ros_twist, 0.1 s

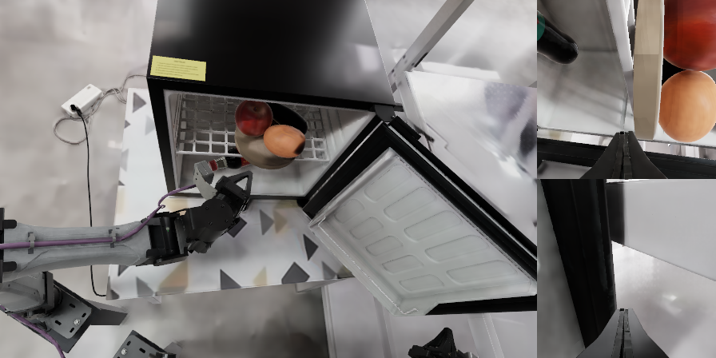R 378 -676 192, 99 -14 -4, -14 -99 -3, 0. L 416 -97 274, 98 -5 -17, 17 -1 99, 0. Camera 115 -163 871, 48 4 -88, 47 -85 22

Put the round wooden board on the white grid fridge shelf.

right_twist: {linear: {x: 0.000, y: 0.000, z: 0.000}, angular: {x: 0.00, y: 0.00, z: 0.00}}
right_gripper: {position: 0.000}
left_twist: {linear: {x: 0.000, y: 0.000, z: 0.000}, angular: {x: 0.00, y: 0.00, z: 0.00}}
left_gripper: {position: 0.000}
